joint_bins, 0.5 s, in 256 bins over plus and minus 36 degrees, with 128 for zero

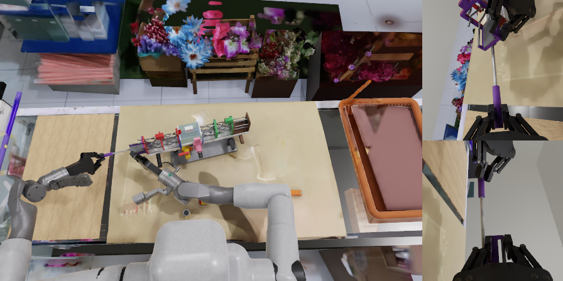R joints 57 11 -93 -93 -29 33 -10, 434 251 113, 60 80 2, -1 -1 100, 20. L joints -112 98 127 -89 -29 -39 -39, 437 380 96, 60 -68 -43, -68 -15 -72, 11. Camera 41 -40 1125, 40 -1 -92, -3 -100 -1

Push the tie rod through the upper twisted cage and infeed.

128 128 128 128 128 128 128 0 128 126 129 117 132 139 136 0
